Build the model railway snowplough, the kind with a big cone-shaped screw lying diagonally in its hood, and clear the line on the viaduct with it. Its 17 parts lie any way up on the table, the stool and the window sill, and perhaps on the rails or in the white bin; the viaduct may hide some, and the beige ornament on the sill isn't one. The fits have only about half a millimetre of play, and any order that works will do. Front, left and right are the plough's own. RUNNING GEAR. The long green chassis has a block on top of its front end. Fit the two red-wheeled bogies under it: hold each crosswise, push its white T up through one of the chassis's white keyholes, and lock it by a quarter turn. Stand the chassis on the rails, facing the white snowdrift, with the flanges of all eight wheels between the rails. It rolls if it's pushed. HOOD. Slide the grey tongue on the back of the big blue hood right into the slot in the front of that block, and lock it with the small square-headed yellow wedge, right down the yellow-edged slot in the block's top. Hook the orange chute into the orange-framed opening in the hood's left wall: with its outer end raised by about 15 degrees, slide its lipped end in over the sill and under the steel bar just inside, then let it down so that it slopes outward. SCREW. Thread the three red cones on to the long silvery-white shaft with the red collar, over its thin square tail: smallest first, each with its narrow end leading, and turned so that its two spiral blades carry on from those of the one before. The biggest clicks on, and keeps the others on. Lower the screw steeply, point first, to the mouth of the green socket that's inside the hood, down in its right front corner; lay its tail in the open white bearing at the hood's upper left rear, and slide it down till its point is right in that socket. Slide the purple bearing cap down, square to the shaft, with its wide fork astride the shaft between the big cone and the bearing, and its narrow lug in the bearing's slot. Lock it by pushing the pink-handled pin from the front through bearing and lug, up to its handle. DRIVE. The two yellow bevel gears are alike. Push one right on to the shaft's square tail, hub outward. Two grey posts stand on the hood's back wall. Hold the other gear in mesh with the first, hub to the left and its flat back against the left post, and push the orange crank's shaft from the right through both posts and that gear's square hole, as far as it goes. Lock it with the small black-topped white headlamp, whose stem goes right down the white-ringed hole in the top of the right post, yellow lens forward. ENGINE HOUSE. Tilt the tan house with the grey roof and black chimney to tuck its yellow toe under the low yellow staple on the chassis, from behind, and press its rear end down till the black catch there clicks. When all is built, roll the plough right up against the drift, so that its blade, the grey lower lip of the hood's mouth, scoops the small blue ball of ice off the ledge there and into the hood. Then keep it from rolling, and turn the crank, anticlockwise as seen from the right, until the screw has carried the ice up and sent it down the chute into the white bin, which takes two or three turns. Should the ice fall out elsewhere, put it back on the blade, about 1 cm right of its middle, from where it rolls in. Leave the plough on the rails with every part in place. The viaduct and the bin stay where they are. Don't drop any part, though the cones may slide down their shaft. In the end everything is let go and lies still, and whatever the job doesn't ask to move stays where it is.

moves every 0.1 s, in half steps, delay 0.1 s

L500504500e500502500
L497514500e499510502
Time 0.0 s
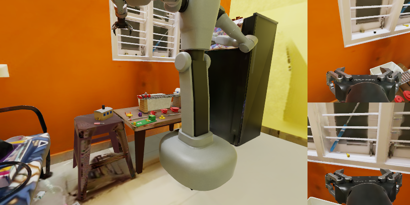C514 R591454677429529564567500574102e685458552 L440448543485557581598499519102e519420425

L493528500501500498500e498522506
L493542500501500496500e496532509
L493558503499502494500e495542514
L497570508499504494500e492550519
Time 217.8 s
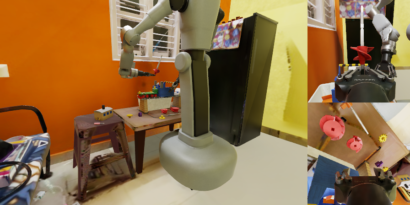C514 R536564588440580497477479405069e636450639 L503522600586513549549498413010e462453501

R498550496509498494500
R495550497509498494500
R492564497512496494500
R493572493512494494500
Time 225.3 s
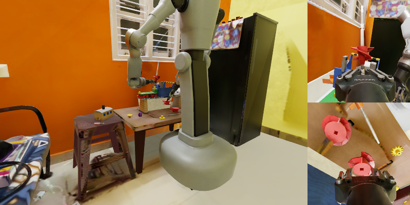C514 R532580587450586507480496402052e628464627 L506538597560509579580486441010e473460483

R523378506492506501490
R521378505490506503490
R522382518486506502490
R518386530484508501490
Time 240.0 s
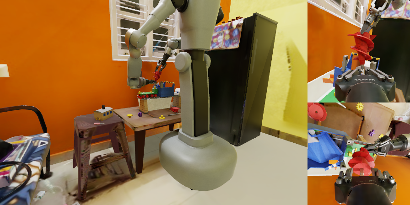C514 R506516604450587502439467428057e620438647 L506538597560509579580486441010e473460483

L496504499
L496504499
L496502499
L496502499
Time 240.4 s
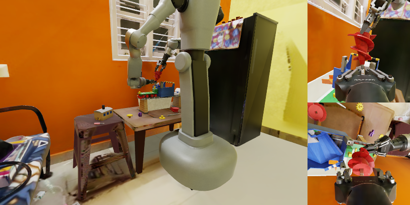C514 R506517604450587502439467428064e621438647 L507538597560509579580486441010e473460483

L496502499
L496502499
R509484501 L496502499
R517468500 L496502499
R527444504
R532432503
R518454503
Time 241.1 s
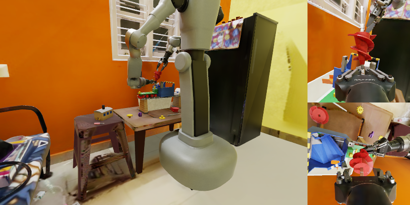C514 R511510604451587502439467428064e624436649 L506538597560509579580486441010e473460483

R503482502
R500496503
R499498504
R499498504
R499498504
R499498504
R499498504
R499498504
hold
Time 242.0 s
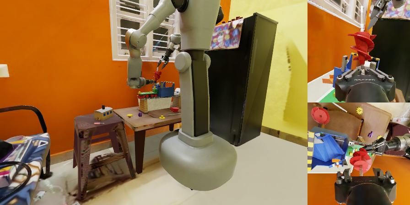C514 R512506604450587502439467428064e626434649 L506538596560509579580486441010e473460483

hold
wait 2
R516524494501498498523
R531548488502496497523
R547568479502494494516
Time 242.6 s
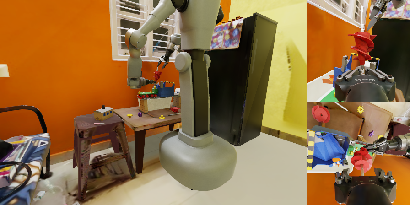C514 R513508604450587503440468427077e627434649 L506538597560509579580486441010e473460483

R530544482501496496505
R532544483502498497500
R533552484505496496500
R549568473503494492500
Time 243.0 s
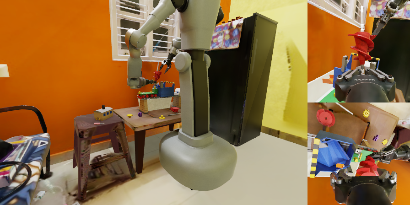C514 R519518602452587504441471424087e630437648 L506538597560509579580486441010e473460483

R530542485
R532544486501498496500
R534554487504496498500
R547568479503496495500
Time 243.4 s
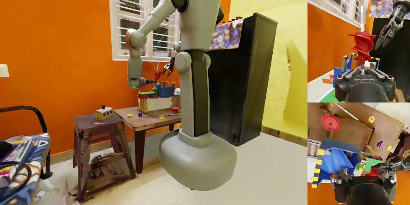C514 R525527599453588505443474422087e632440646 L506538597560509579580486441010e473460483

R533546484
R530544485501496496500
R534554487503494495500
R546568484503494492500
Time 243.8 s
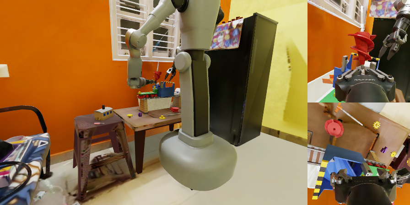C514 R531537597455589506445477420087e634443644 L506538597560509579580486441010e473460483

R528544488
R527544493502496497500e509518487
R531556495505492496500e510520485
R546572491503492492500
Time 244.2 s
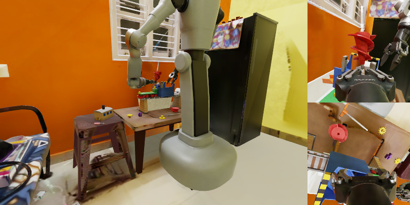C514 R537547596457590506447481417087e635446642 L506538597560509579580486441010e473460483

R526544494502496494500
R524544497502494494500
R524556497503490495500
R537572500505490493500
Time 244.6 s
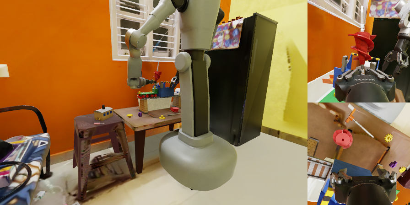C514 R542557596460591506451484414087e636448641 L506538597560509579580486441010e473460483

R524544497502494494500
R522544501502492494500
R519556504503488495500
R532572510506486492500
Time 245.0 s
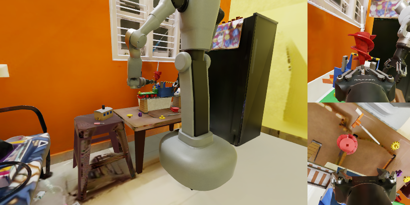C514 R547568597463593506456488411087e635450639 L506538597560509579580486441010e473460483

R522546503502492494500
R518546506502492494500
R520558507503488495500
R527566510505486493500
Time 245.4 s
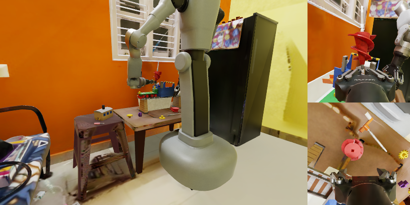C514 R551578599466594506462492408087e632452638 L506538597560509579580486441010e473460483

R523548506503490492500
R515538506503492495500
R512536501502492497500e497516488
R517536500501494496500e499516487
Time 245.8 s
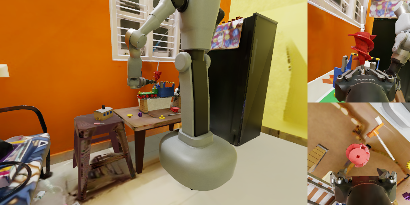C514 R554588601469595506468496405087e630454637 L506538597560509579580486441010e473460483

R510528500500496497500
R503520502501496498500
R506518499501496498500
R508516496501494498500
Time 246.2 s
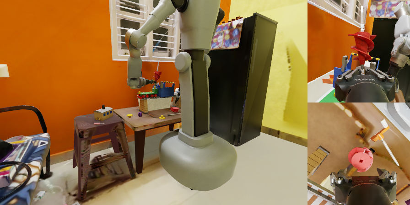C514 R556593603471595506471497404087e629456635 L506538597560509579580486441010e473460483

R508516496
R506516495500496497500
R506516495
R503510495
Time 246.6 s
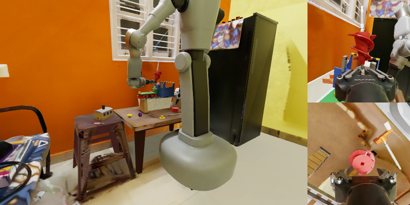C514 R557596604472596506473498404087e628457635 L506538597560509579580486441010e473460483

R503506492
R501502491
R501502491
R501502491
R501502491
R501502491
R501502491
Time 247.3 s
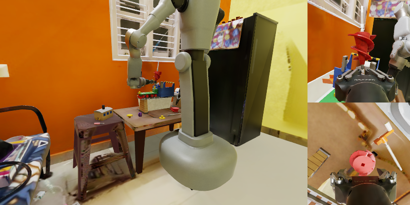C514 R558596604472596506473498404087e628457635 L506538597560509579580486441010e473460483

R499500494
hold
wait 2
R494516498
R490530497
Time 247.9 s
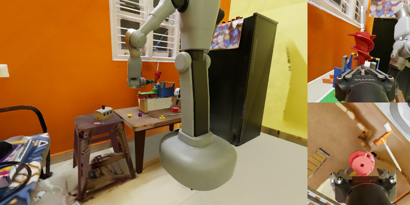C514 R558597603472596505473497404087e627458634 L506538597560509579580486441010e473460483

R493530500
R495524504
R495522504
R493520503
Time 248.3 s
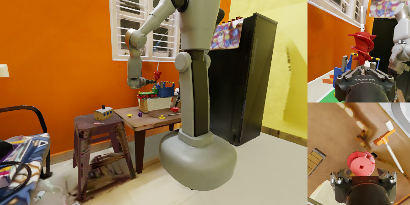C514 R556602602472596505474497404087e624460632 L506538597560509579580486441010e473460483

R494516501
R495512504
R495512504
R495514504
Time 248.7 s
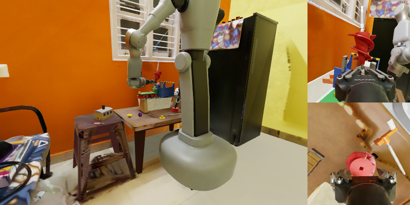C514 R555605602472596505474497404087e623462630 L506538597560509579580486441010e473460483

R496512502
R497506500
R498502503
hold
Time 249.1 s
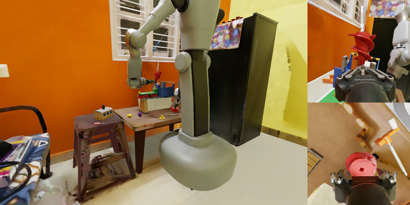C514 R555607603472596505474497404087e622463629 L506538597560509579580486441010e473460483

hold
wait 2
R498500499502500501460
R498500499502500501460
R501500498500500500460
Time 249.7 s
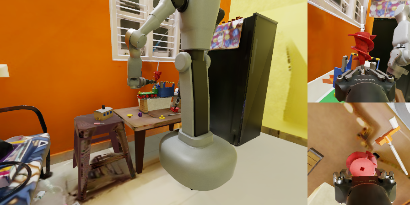C514 R554607603472596506474498404074e622463629 L506538597560509579580486441010e473460483

R501500498500500500460
R500500500500500500460
R500500500500500500460
hold
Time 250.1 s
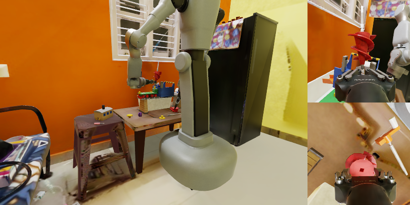C514 R554607603472596506474498404070e622463629 L506538597560509579580486441010e473460483

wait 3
L499500494501500498492
L497502490503498500491
L498504489503496500492
L500502490503496500492e528516481
L499500492e534520480
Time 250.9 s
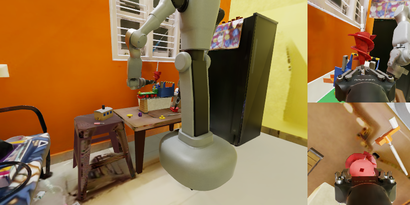C514 R554607603472596506474498404070e622463629 L505538595559508580580487442010e474460482

L499500492503496500492
L499502492
L501502491503496500491
L500500493e532518486
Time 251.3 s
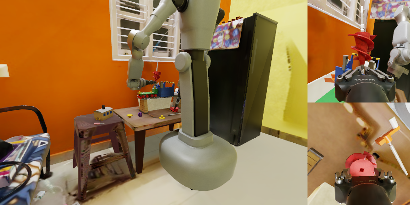C514 R554607603472596506474498404070e622463629 L504538593557507582582488444010e479463479

L501502491503496500492e538522485
L497500493504496498491
L498502489503498500491
L497502490503496500491
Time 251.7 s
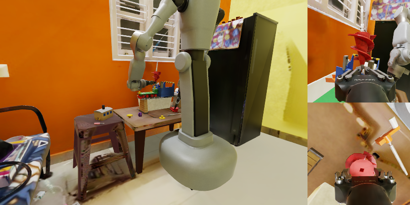C514 R554607603472596506474498404070e622463629 L504538591555505583583489445010e484465476

L500502493e534518490
Le532518493
hold
hold
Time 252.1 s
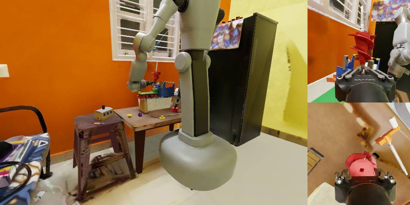C514 R554607603472596506474498404070e622463629 L504538590554504584584489447010e487467475

hold
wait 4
R501476498
R501452498
R500432503500498500490
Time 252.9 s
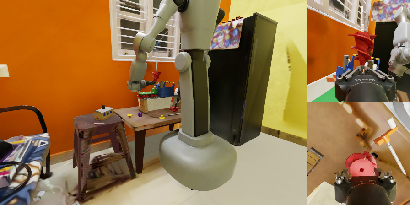C514 R555604602472596506474498403070e623462630 L504539590554504584584489447010e487467475

R499422502500494503490
R501406496501488506490
R507398490502484504490
R508390489504480505490
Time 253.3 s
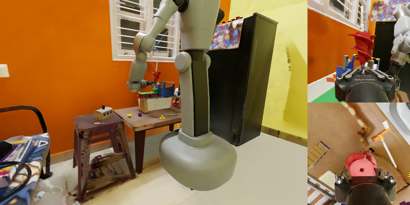C514 R556588602470595505480499402070e629453638 L504539590554504584584489447010e487467475

R505384486504478508490
R509384484503478507490e552438530
R509384484503478507490e553438526
R504382488503480507490
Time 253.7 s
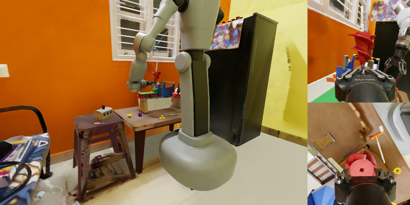C514 R558566599466594502496501400070e637440645 L504539590554504584584489447010e487467475

R503382490503480507490
R495386494500484507490
R489390495498488506490
R477394501498492503490
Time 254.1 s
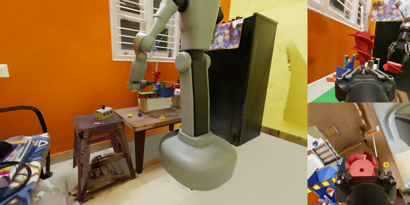C514 R558543596462593498509502400070e644427649 L504539590554504584584489447010e487467475

R468394504495496504490
R452396512493502503490
R446402518492506501490e477436518
R429404523492510501490e459432523
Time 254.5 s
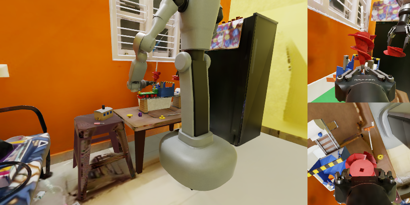C514 R553523596463593493509496401070e646417651 L504539590554504584584489447010e487467475

R423406529490512500490
R416408531488514499490
R416410536487518498490e446426513
R414410534488518499490e440414511
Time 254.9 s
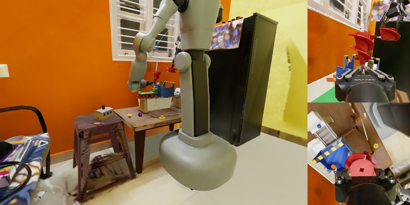C514 R539505599465592486499484401070e638405655 L504539590554504584584489447010e487467475

R416412538491516499490
R418412535488516499490
R416410536487518498490e450422494
R417412534487518498490e445412491
